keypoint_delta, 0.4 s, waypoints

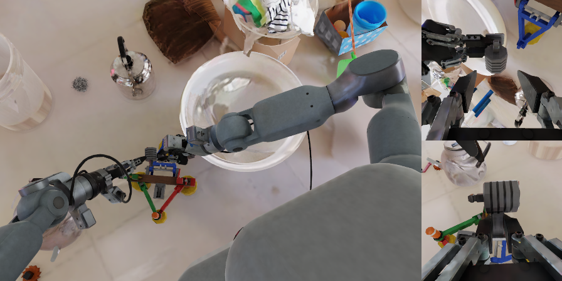R -167 926 248, -78 63 -6, -8 0 100, 15. L -217 866 223, 50 67 54, -78 62 -5, 54. Camera 1198, 0 95 31, 100 0 0

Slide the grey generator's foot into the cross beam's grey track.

R500500500499500514501500485 L526536530502505495507498495
